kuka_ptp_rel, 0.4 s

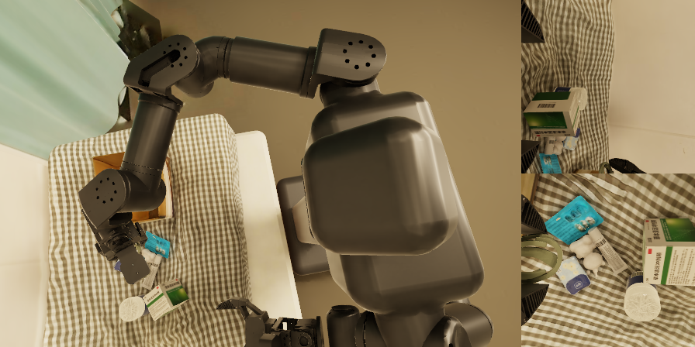R joints -92 -22 99 -88 -11 37 57, 563 -4 166, 24 20 -95, 87 40 30, 52. L joints 46 12 7 -148 12 22 -3, 366 229 177, 96 -15 -24, -15 -99 1, 94. Camera 208 31 953, -4 -22 -97, -99 17 0

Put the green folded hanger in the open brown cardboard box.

R: PTP_REL {A1 -0.90, A2 -8.05, A3 -0.86, A4 -5.17, A5 -0.78, A6 2.42, A7 -1.16}
R: GRIP(36.3)
